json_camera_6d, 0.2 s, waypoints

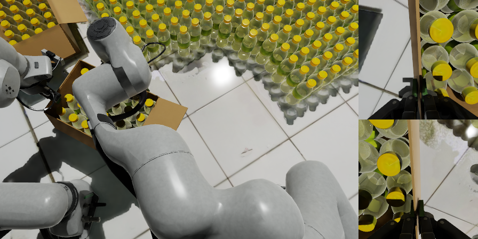R -123 -103 811, 13 28 95, 47 -86 19, 8. L -444 -74 814, 3 31 95, 89 43 -17, 9. Camera 925, -3 -28 -96
{"right": {"position": [-0.123, -0.103, 0.811], "rotation": [-0.876, -0.417, 0.243, 0.465, -0.864, 0.193], "gripper": 0.008}, "left": {"position": [-0.444, -0.074, 0.814], "rotation": [0.463, -0.849, 0.255, 0.886, 0.432, -0.171], "gripper": 0.009}}

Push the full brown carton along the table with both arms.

{"right": {"position": [-0.156, -0.102, 0.801], "rotation": [-0.881, -0.429, 0.201, 0.467, -0.859, 0.212], "gripper": 0.000}, "left": {"position": [-0.477, -0.084, 0.810], "rotation": [0.466, -0.850, 0.245, 0.884, 0.437, -0.165], "gripper": 0.000}}
